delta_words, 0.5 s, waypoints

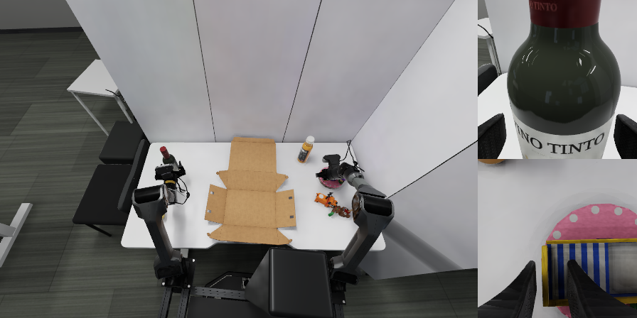R 428 959 525, -5 91 42, 99 1 10, 23. L -358 920 565, -20 26 94, 98 0 21, 84. Camera 1022, -1 84 55, 100 1 0

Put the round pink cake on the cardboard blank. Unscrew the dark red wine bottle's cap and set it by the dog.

R left 3 ccw 1 close 1 L right 1 down 6 away 8 tipnear 1 close 1
